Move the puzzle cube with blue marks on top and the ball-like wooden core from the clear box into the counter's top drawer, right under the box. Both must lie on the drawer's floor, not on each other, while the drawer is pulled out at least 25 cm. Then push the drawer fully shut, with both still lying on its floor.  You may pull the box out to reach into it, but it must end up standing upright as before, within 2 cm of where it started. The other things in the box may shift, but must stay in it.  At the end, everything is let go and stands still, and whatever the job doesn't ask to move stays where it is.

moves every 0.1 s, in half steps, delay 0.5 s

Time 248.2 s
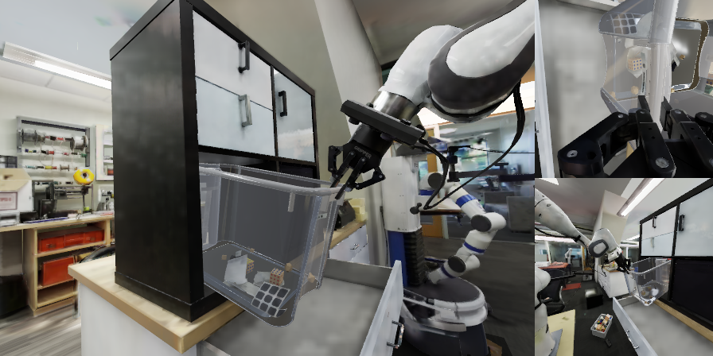C497 R536504377449579533433439542016e660423292

R499506502
R497506501
R497506501
R497506501
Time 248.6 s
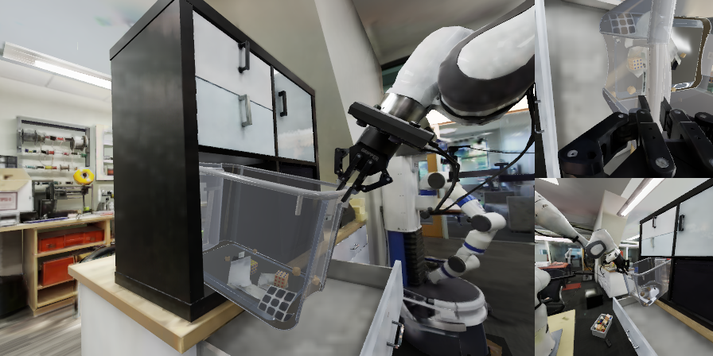C497 R539506376449579534434439543016e662423291

R497506501
R497506501
R497506501
R497506501
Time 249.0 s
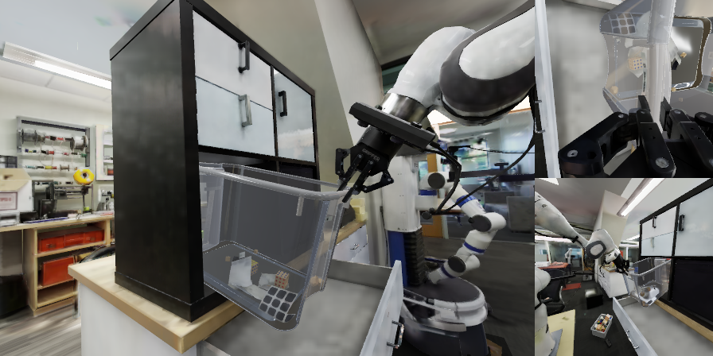C497 R539506376449579534434439543016e662423290

R497506501
R497506501500500500534
R497506501500500500534
R497506501500500500534
R493498505500500500525
R487492509501500503515
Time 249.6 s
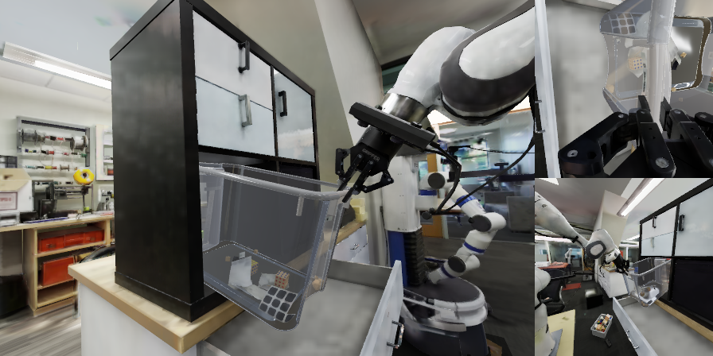C497 R539506376449579534434439543016e662423290

R484486510501500503506
R481482511
R481482511
R481482511
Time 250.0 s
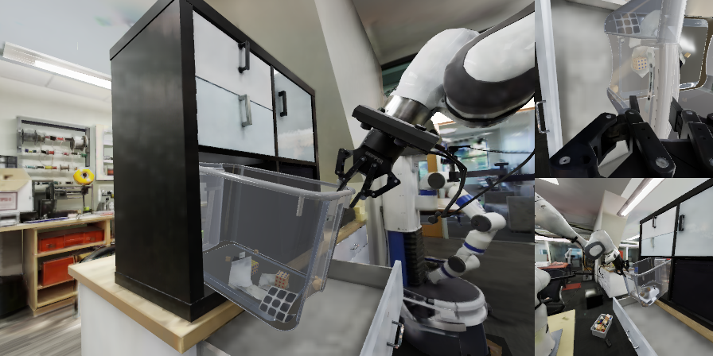C497 R541508375450580533433440544044e663423290

R482484509
R486486506
R490490502
R496494500
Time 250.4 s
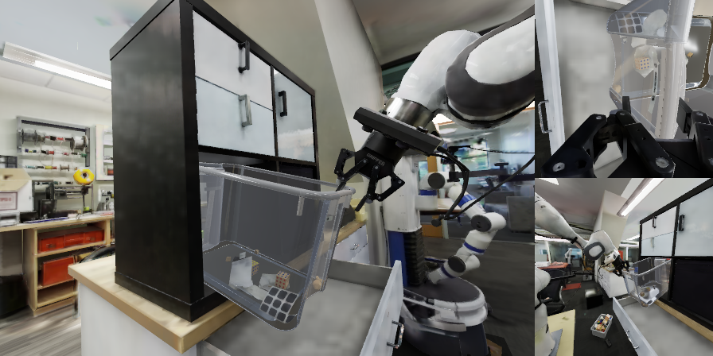C497 R541509375450580533434440544050e662423290

R514474489
R530454479
R536428477502492492500
R539410475502484483500
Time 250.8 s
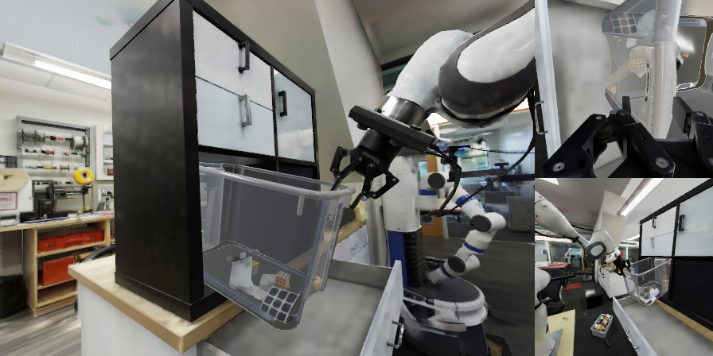C497 R539507376449579533434439544050e661423291

R526406484502474472500
R513412495504468464500
R498430508506464461500
R487444518505460458500
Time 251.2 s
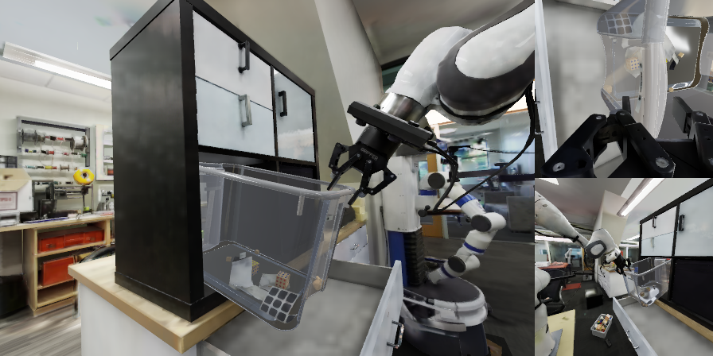C497 R539504376448579533435438544050e662423291

R473470527504458460500
R465488536503456462500
R457510543504454464500
R453524546506452465500
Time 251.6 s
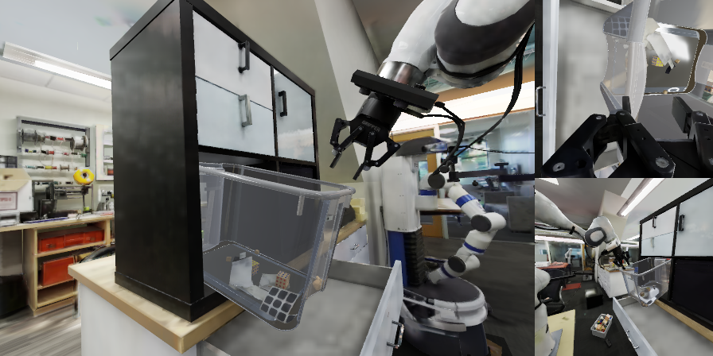C497 R541491374453584529424445535050e667425288

R452532548505452467500
R452532548507450468500
R456528545506454470500
R462524542504458473500
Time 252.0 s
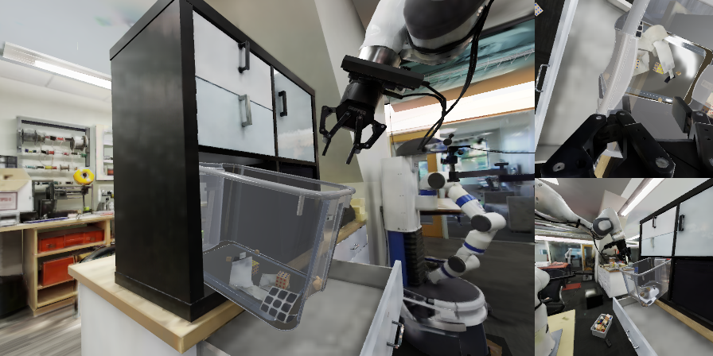C497 R536485377463590522410459514050e659422296

R470518534505464476500
R483510525504474482500
R490506520503480484500
R497502516503482484500
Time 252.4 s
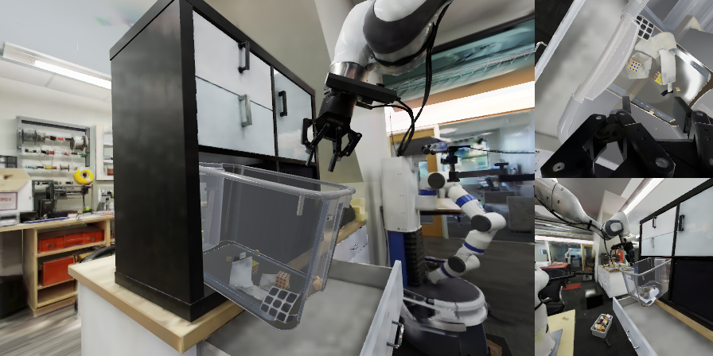C497 R529489382469594517405470493050e649421305

R501502516503482484500
R501502516503484484500
R501504516503484486500
R501504516504486487500
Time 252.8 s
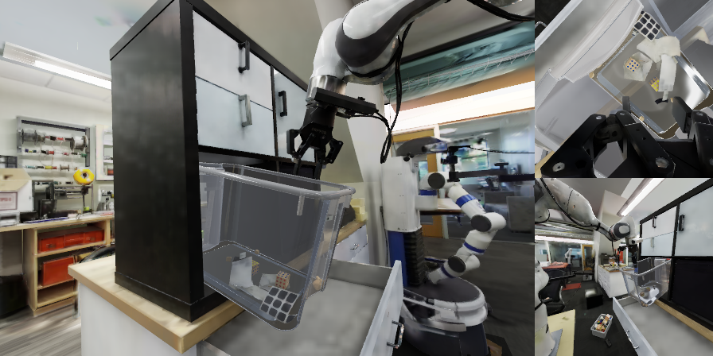C497 R522493387474596513405477477050e640422312

R502504514504486487500
R507502512503490488500
R512500508503492490500
R515496505503496490500
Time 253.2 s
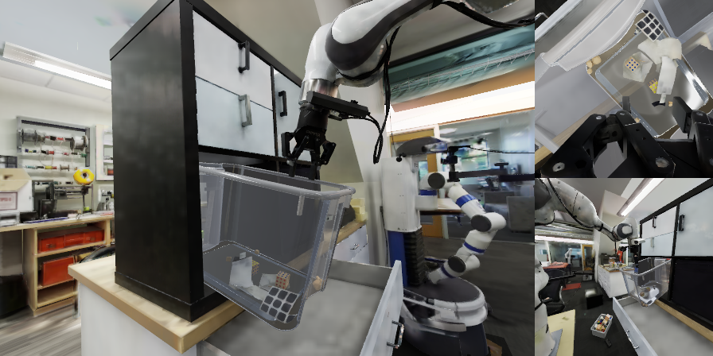C497 R520494388476596512407481470050e636422315

R518496504503496490500
R519494502502498492500
R519496502502498492500
R514496503501498494500
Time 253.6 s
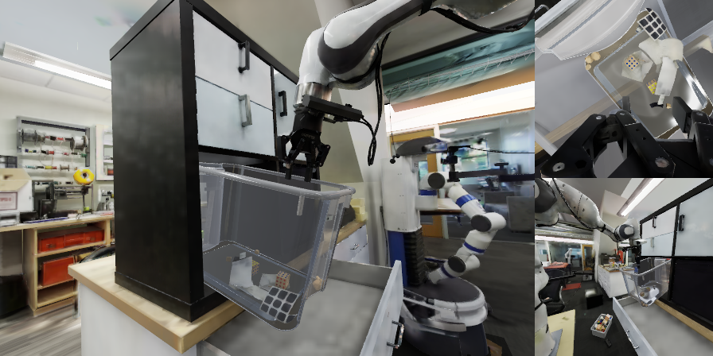C497 R518495390478597512408483465050e633423317

R511498501
R507498499
hold
hold
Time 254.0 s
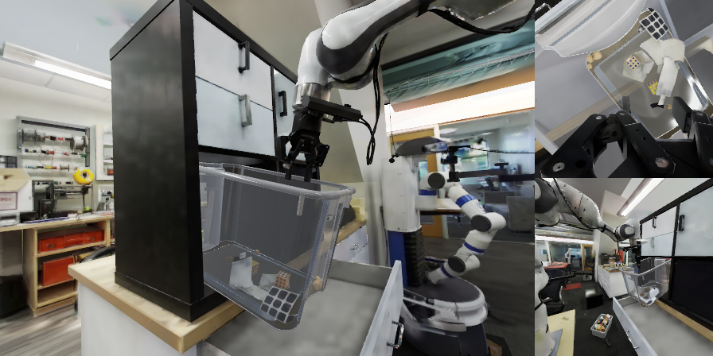C497 R518495390479597512408485464050e633423317

hold
hold
R495516502501486498500
R488534505501472494500
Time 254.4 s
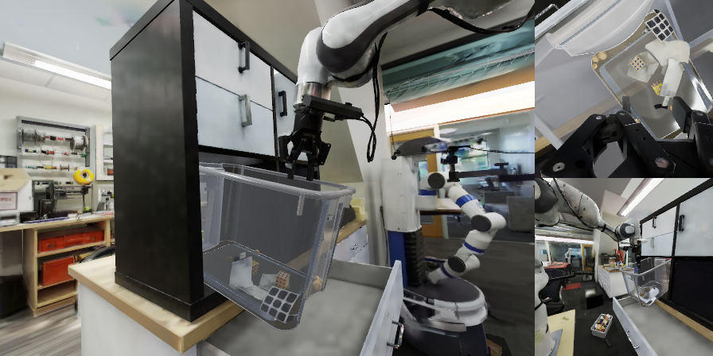C497 R520495391481598512408487463050e633423317

R482552509500460491500
R477564511498456490500
R471566515497452492500
R468564516497452492500
R465560516496452494500
R463558516495452496500
